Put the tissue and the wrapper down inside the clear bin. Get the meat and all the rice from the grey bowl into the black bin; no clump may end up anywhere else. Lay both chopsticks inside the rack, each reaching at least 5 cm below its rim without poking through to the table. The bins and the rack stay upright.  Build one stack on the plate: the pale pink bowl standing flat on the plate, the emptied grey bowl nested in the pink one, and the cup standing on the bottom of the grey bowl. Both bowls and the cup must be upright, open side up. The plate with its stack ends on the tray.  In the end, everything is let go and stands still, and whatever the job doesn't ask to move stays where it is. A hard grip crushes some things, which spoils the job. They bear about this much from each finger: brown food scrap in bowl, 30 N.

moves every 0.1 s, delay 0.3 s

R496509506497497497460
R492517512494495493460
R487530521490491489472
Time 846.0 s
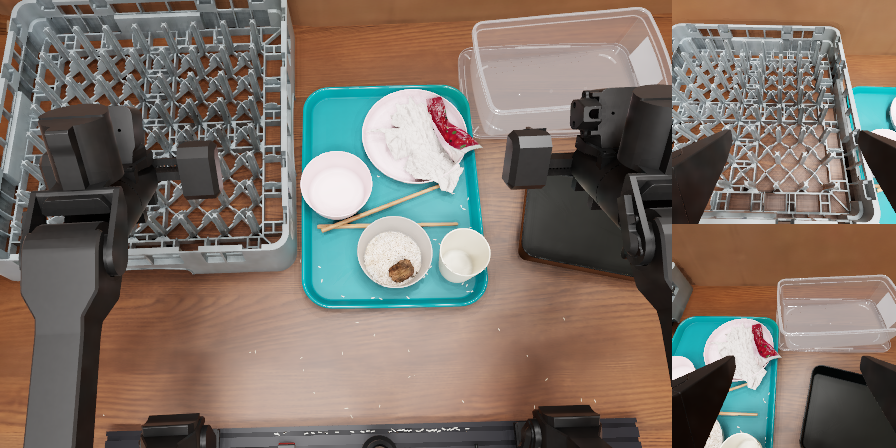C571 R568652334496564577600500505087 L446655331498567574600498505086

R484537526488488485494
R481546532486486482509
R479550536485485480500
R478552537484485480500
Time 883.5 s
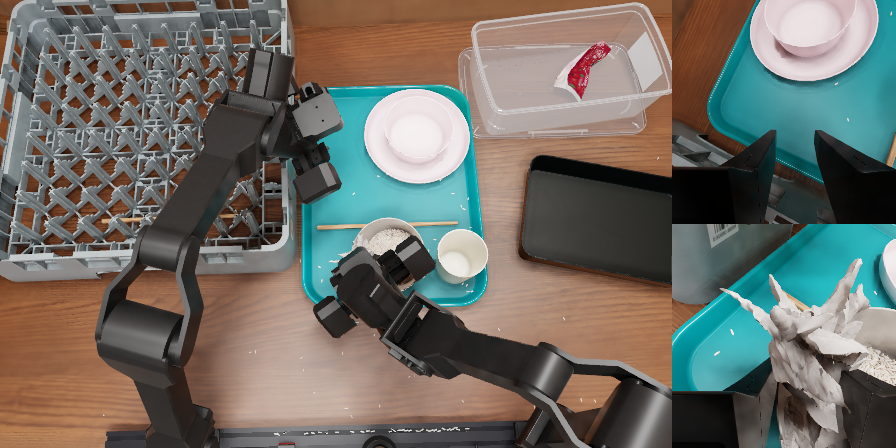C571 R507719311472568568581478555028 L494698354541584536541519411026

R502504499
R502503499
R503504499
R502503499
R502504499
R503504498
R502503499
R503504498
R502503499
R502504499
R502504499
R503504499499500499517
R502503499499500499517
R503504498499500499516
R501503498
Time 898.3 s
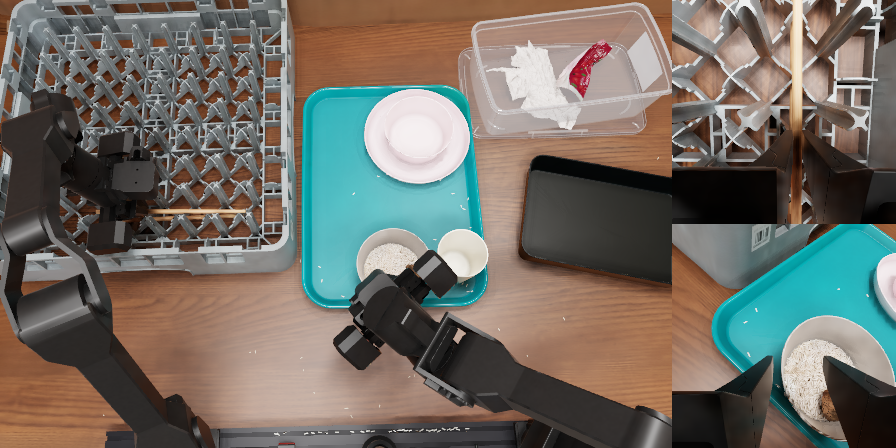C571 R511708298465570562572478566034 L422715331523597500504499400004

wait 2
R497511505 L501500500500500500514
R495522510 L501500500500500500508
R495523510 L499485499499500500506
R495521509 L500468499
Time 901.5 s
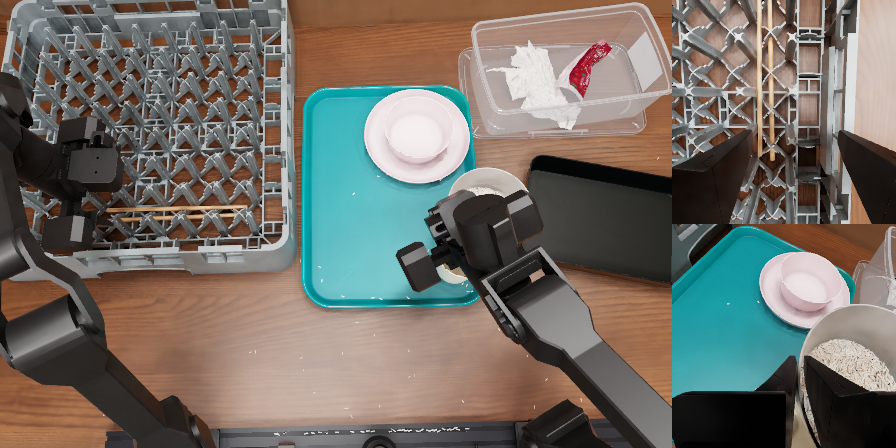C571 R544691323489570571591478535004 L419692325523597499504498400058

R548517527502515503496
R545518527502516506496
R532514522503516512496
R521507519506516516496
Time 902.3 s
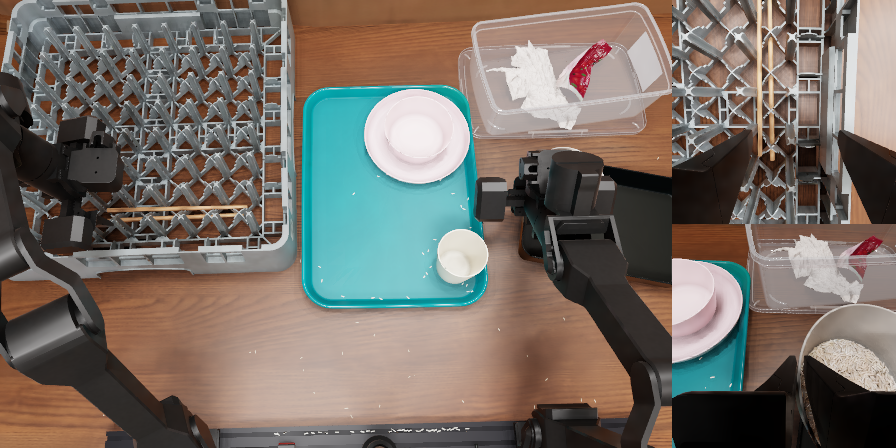C571 R574700342507565575600499492004 L419692325523597499504498400058

R509499507505509513496
R506499505504506510496
R503499503502503505496
hold
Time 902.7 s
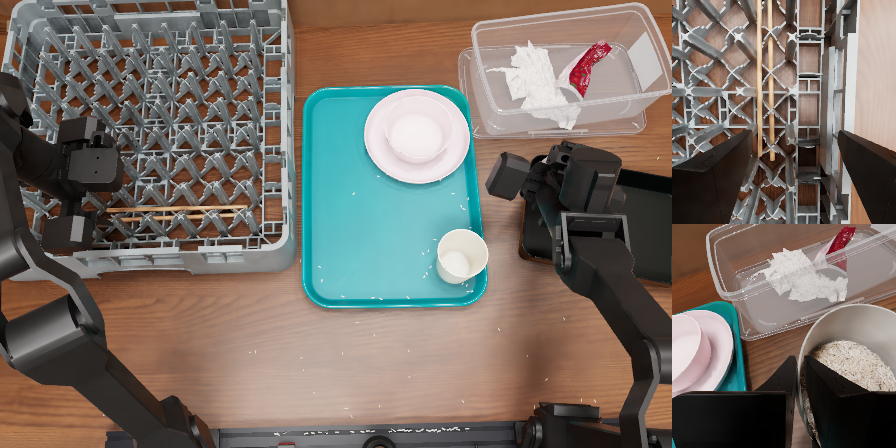C571 R579700346507560579594523474004 L419692325523597499504498400058

hold
hold
hold
hold
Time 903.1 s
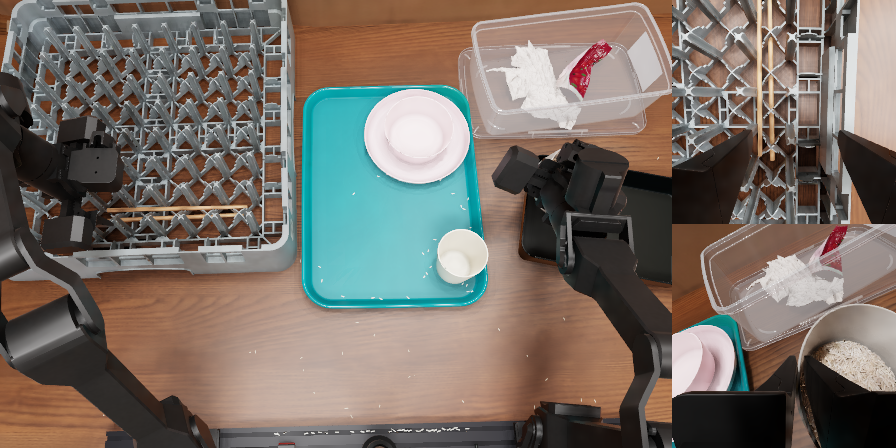C571 R579700346506560580592527473004 L419692325523597499504498400058

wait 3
R504499502501503504496
R506498504502506508496
R512498505504510514496
R515497505506512518496
R520494506508514521496
R522494505508515524496
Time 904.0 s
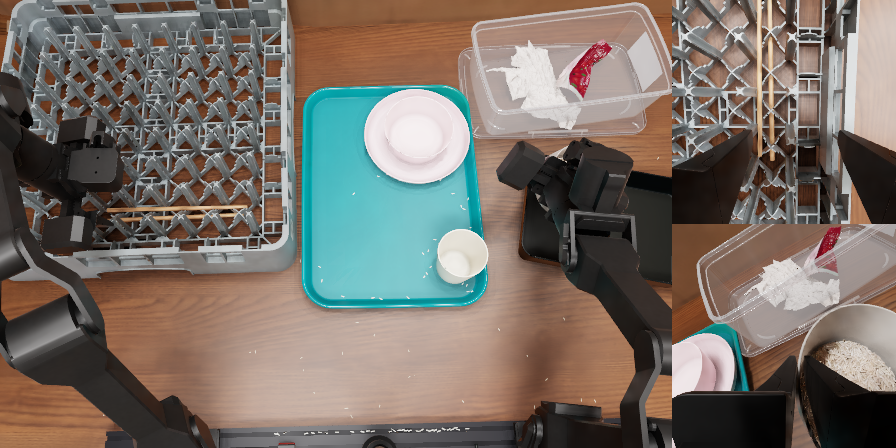C571 R582700348507558581587536467004 L419692325523597499504498400058

R523492503508515524496
R524491502508515523496
R522491501507514521496
R521492500507514520496
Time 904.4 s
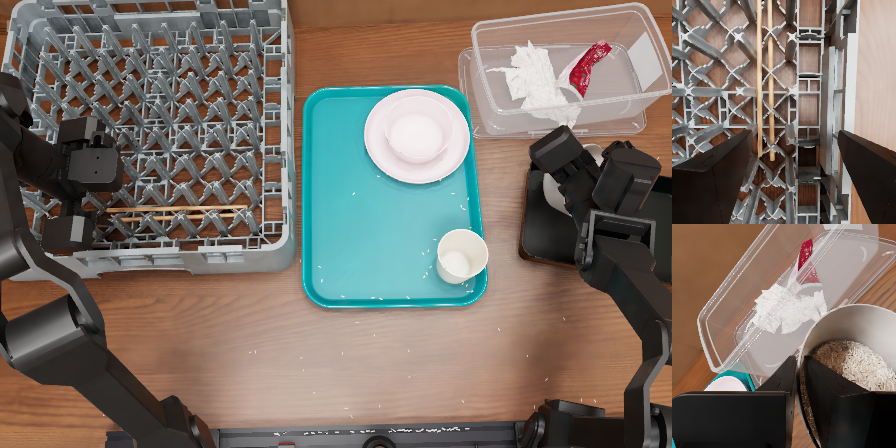C571 R591697350508551586562565455004 L419692325523597499504498400058

R520493499507514519496
R521495497508513518496
R521496495508513518496
R521497494508514518496
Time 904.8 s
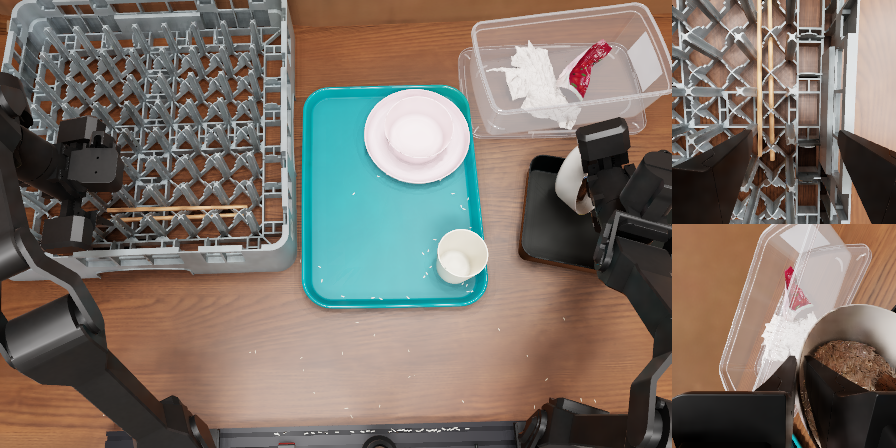C571 R600693350514545588532582453004 L419692325523597499504498400058

R520499492508513518496
R520500491509513518496
R521501489509513518496
R520502488510513518496
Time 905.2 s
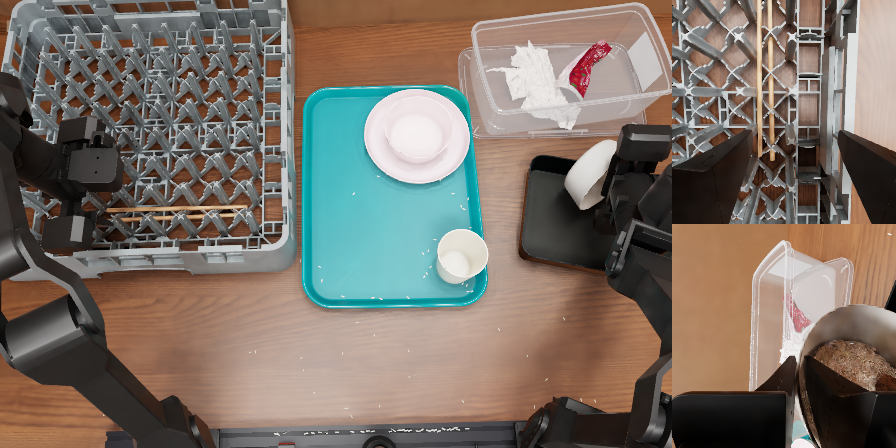C571 R608692348521540589502591459004 L419692325523597499504498400058

R519504487510512518496
R518505486511512519496
R518507484512512520496
R518510482513512521496
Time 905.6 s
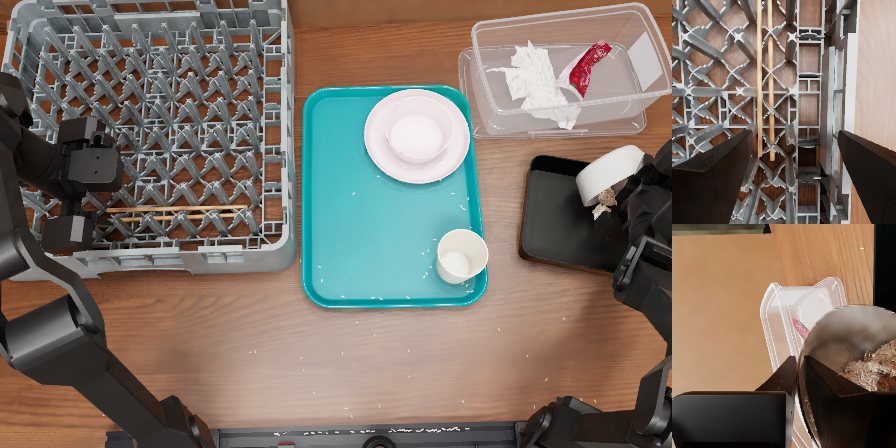C571 R616692344529533590473593474004 L419692325523597499504498400058

R515510483512511519496
R512511485511510517496
R508509489508507512496
R506507491506504509496
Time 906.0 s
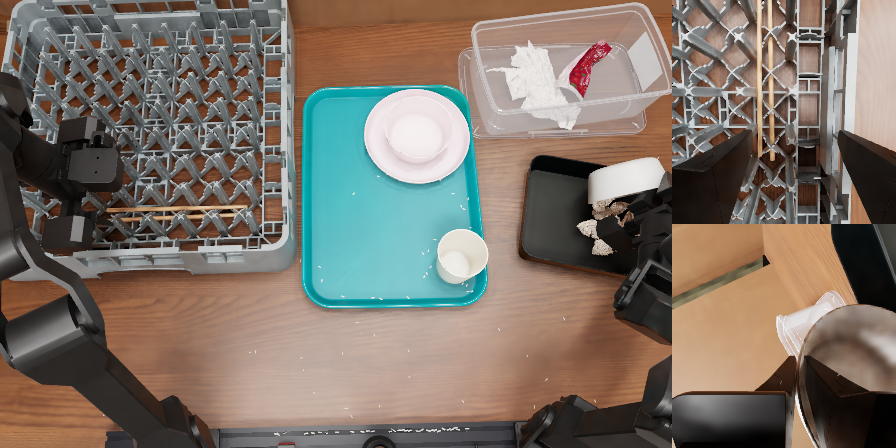C571 R624695337537527589446584497004 L419692325523597499504498400058

R503503496503502504496
R500502499
hold
hold
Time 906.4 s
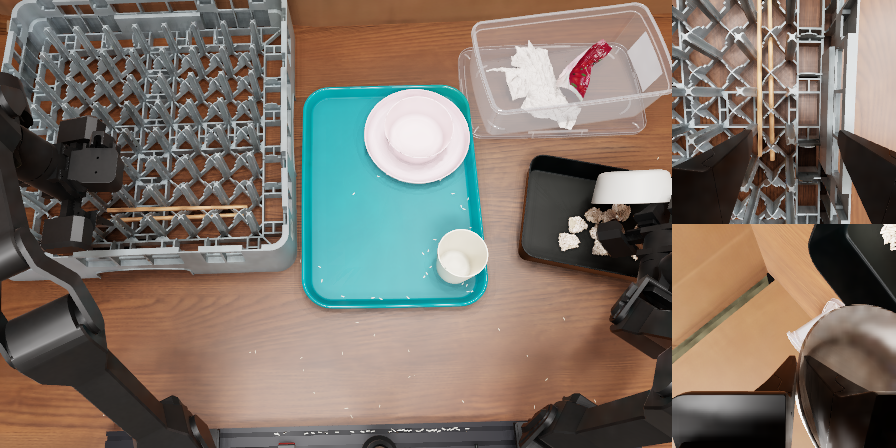C571 R627697333541524588436576509004 L419692325523597499504498400058

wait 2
R496498502498498497496
R492495505496495493496
R488491510492492487496
R484487513490489483496
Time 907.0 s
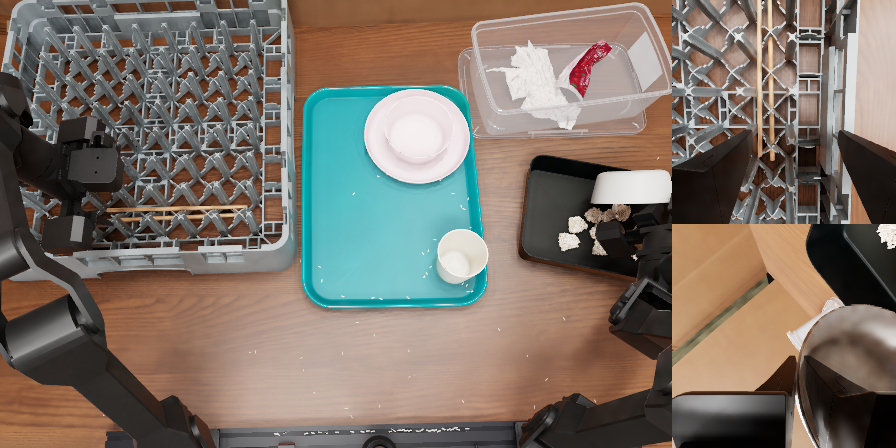C571 R626697334540524588437577508004 L419692325523597499504498400058

R480484516488487480496
R478483517487486478496
R476482518486485476496
R476482518486484475496
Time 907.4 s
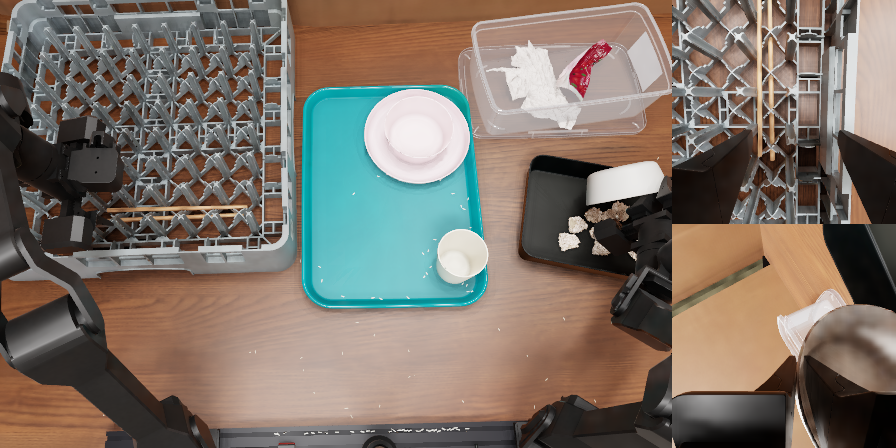C571 R620693339533528590455589489004 L419692325523597499504498400058

R475484517486484476496
R476485515486484476496
R469490509490482477496
R463498503492479478496
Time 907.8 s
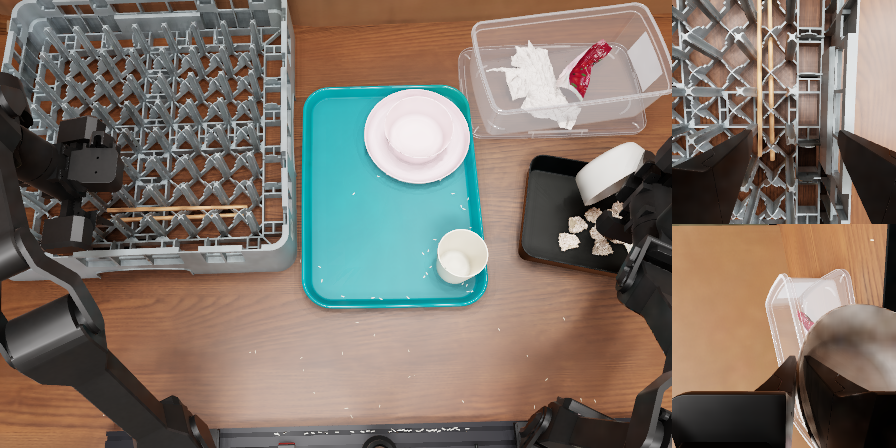C571 R610686346522537591492593464004 L419692325523597499504498400058

R460503500494477479496
R458504500495476480496
R457504500495476480496
R457504500495476480496
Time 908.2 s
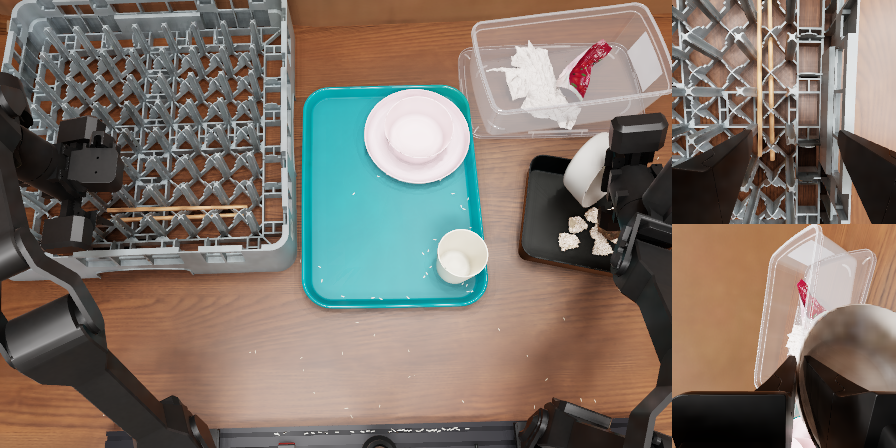C571 R596685348508543590531585457004 L419692325523597499504498400058

R458503501496476479496
R458504500497476479496
R458503500499476479496
R458504500500476480496
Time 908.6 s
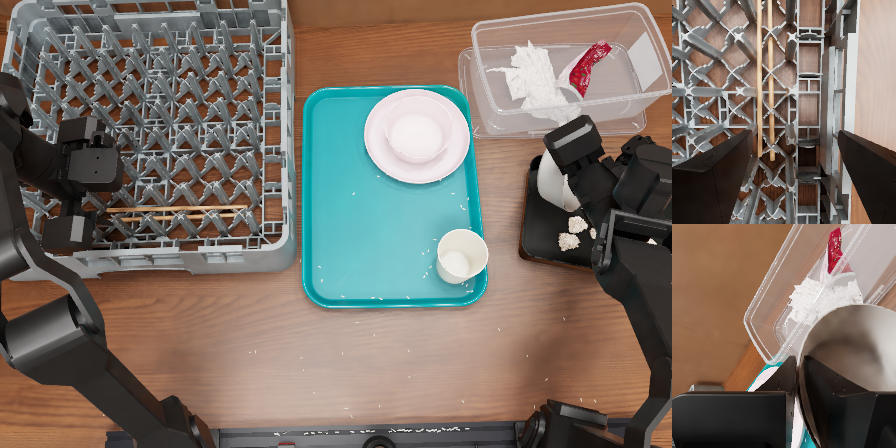C571 R579686348490549587566569469004 L419692325523597499504498400058

R459505501500477480496
R459505502500476479496
R458506505501477479496
R459506508502477479496
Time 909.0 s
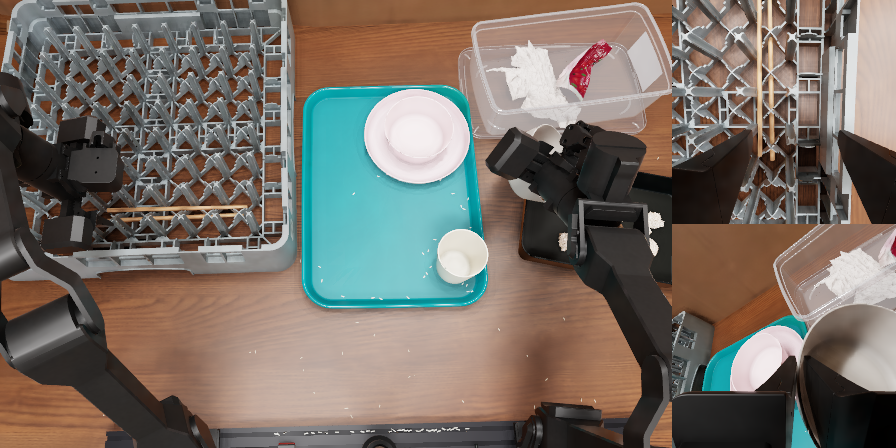C571 R562688348475554580588547496004 L419692325523597499504498400058

R458509514503478479496
R457512518504478479496
R456514522504478479496
R456513523505479480496
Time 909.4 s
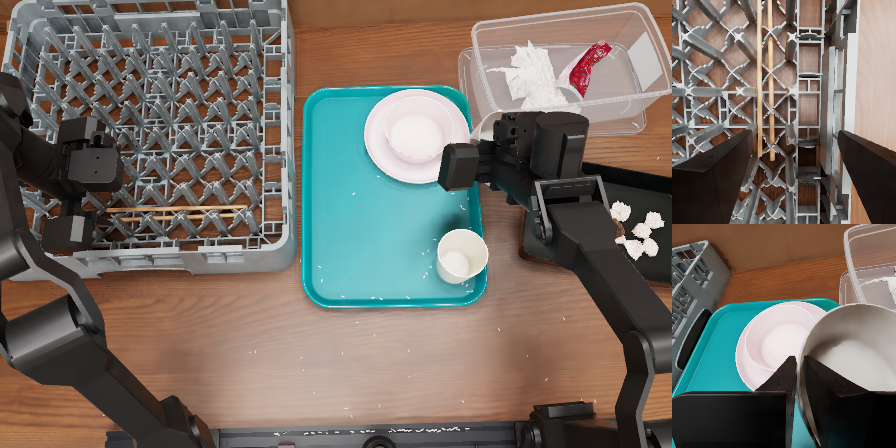C571 R546691351466561571594520528004 L419692325523597499504498400058

R462514522504481482496
R467514519504484483496
R477519515503489488496
R483523511502492492496
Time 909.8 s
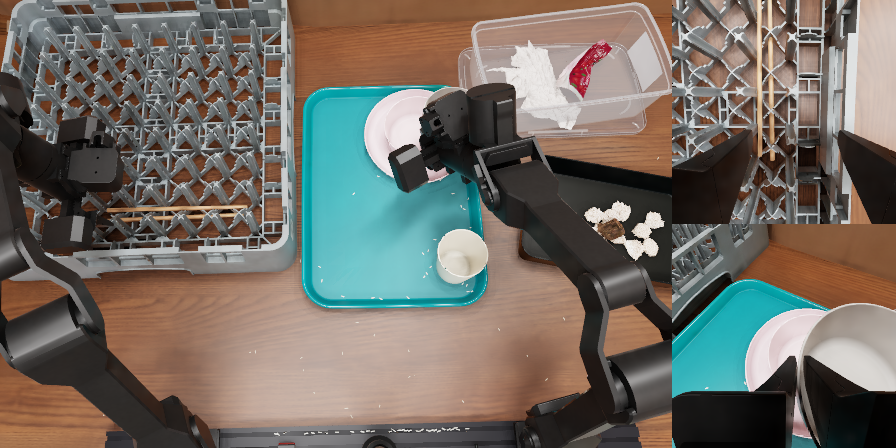C571 R529697359463567565583492555004 L419692325523597499504498400058

R492526506500496496496
R496525503500498498496
R499522501
R500518500
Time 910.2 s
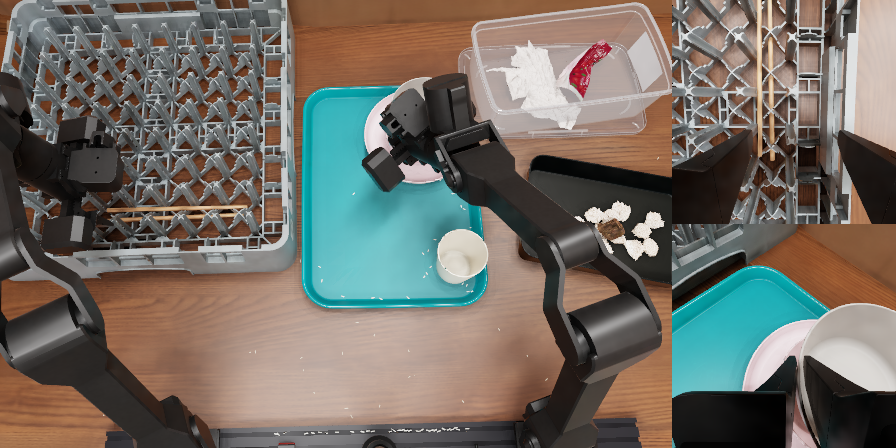C571 R522706364464570561574481565004 L419692325523597499504498400058

R501509500
R500504500
hold
hold
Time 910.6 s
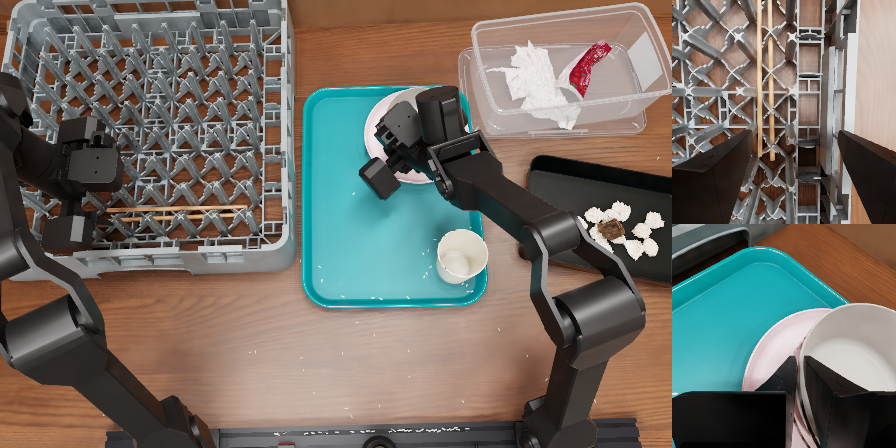C571 R522713363464570561573481566004 L419692325523597499504498400058

hold
hold
R500500500500500500517
R500500500500500500517
R500500500500500499515
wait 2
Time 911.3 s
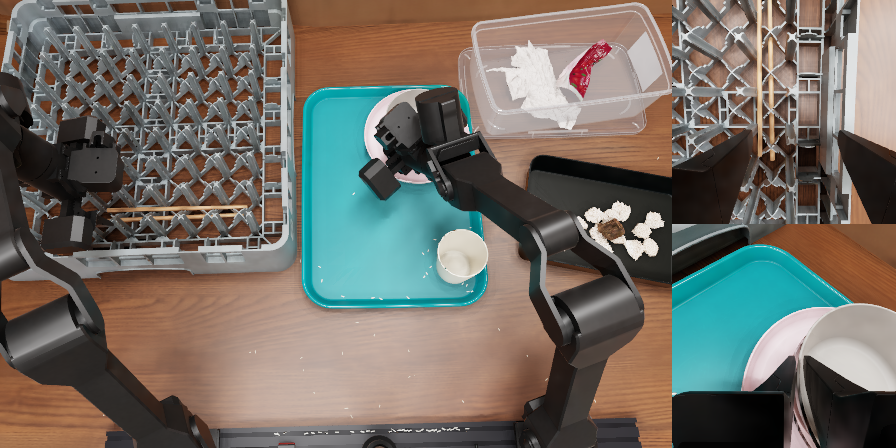C571 R522713364464570561573481566023 L419692325523597499504498400058

hold
hold
hold
R501488497
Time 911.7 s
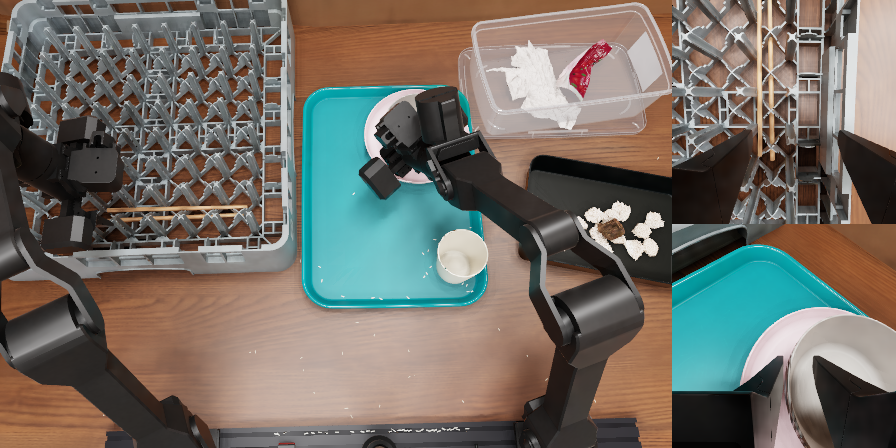C571 R522713364464570561573480565020 L419692325523597499504498400058

R503476495
R506468489
R510467483
R519477465498505502540
R526487450495509503540
R529497439493512504540
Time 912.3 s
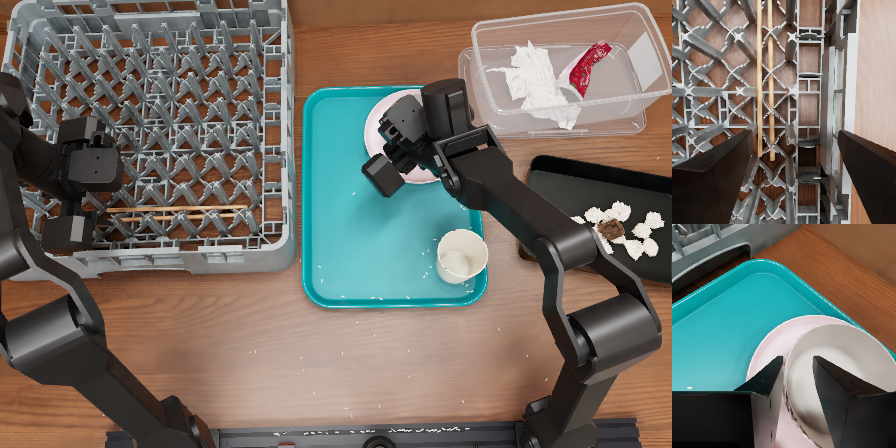C571 R524702360464571561573481565020 L419692325523597499504498400058

R530501437493513504530
R530504436493514504517
R530504435492514504500
R528504438493513504500
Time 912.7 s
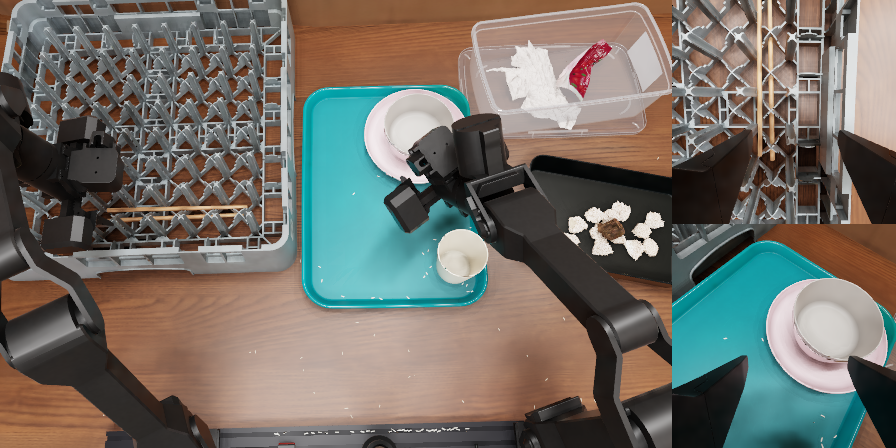C571 R534698337470574560583489555082 L419692325523597499504498400058

R527504441493513503500
R521502455495510502500
R516501468497507502500
R508500485499504501500
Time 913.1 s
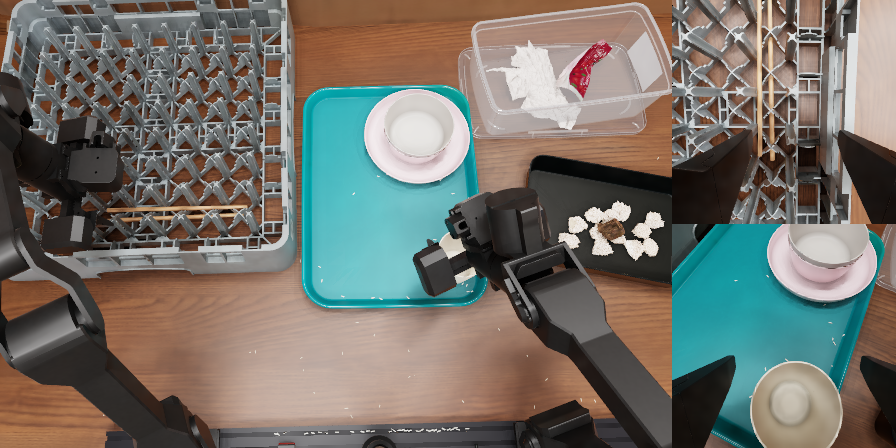C571 R546699312477578558592497540087 L419692325523597499504498400058

R503500495
hold
hold
hold
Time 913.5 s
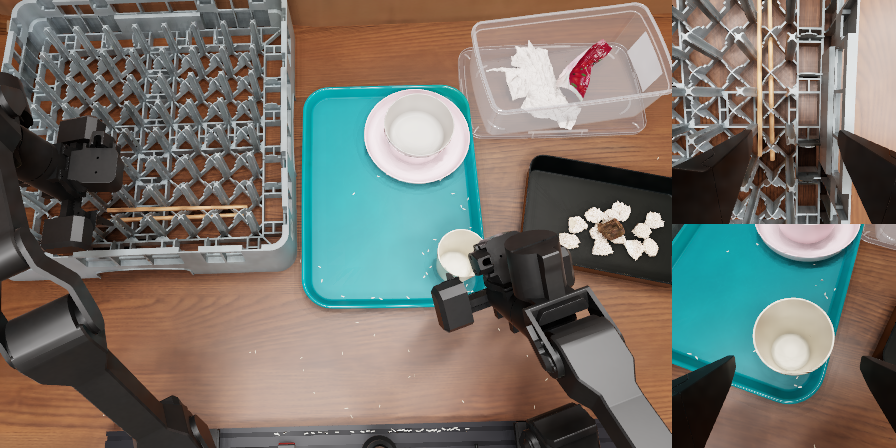C571 R549699304480580557594499534087 L419692325523597499504498400058

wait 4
R498510505
R496518510
R495526513
R494526515
R495523512
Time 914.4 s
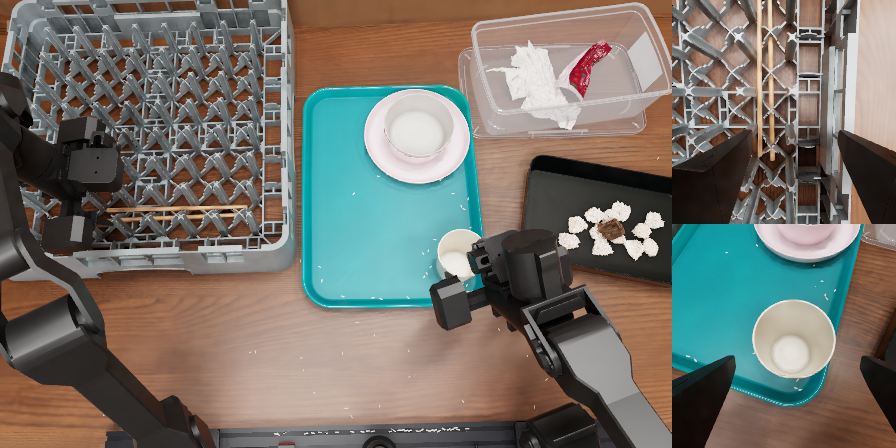C571 R549702306480580557594499534087 L419692325523597499504498400058

R496518510
R497517507
R497514507
R499508504500500501495
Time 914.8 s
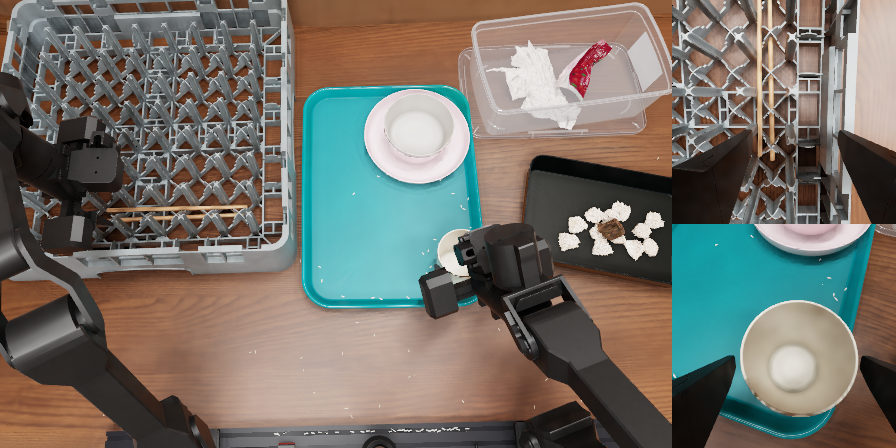C571 R547711311480580557594499534087 L419692325523597499504498400058

R500503501500499501495
R501501500500500500490
R500501500500500500490
R499500500500500500490
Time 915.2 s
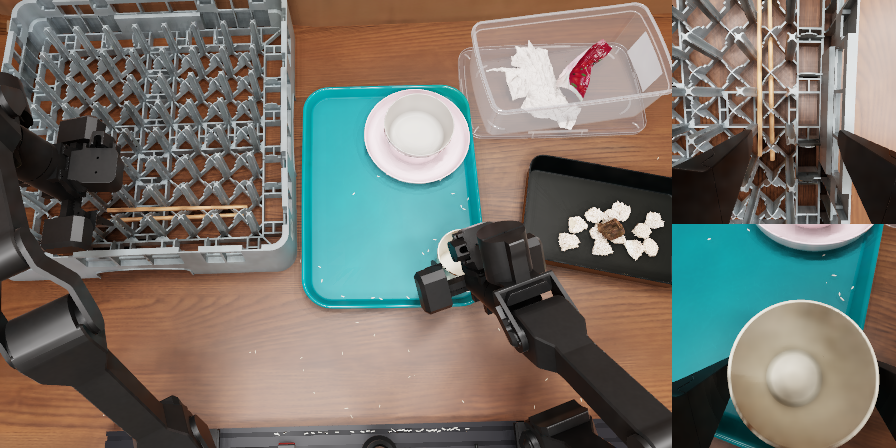C571 R546714312480579557594500533079 L419692325523597499504498400058

R500500500500500500490
R500501499499500500495
R500501500500500500490
R500500500500500500495
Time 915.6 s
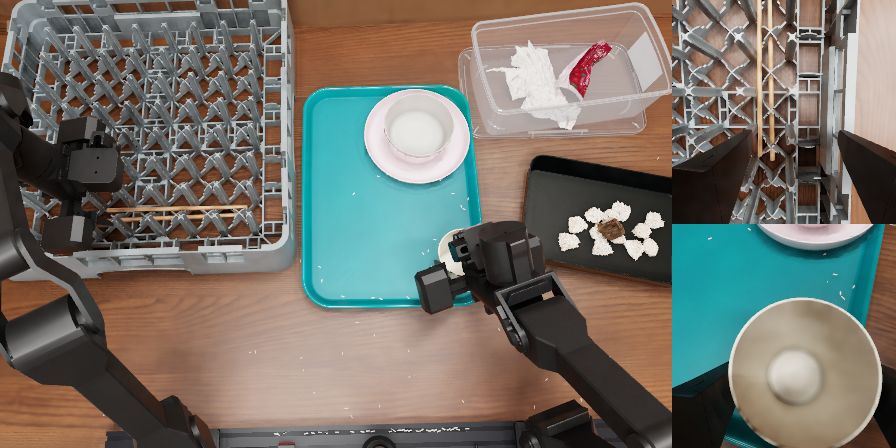C571 R546714312479579557594500534070 L419692325523597499504498400058

R500501499500500500495
R500500500500500500495
R500500500500500500505
hold
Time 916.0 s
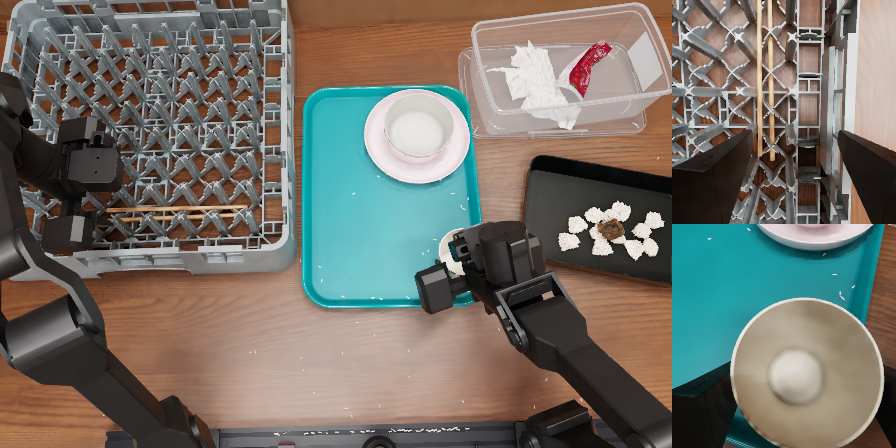C571 R546714312480579557594500534069 L419692325523597499504498400058

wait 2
R500489500
R500478500
R498468511
R495464522
R492465538
R490470547
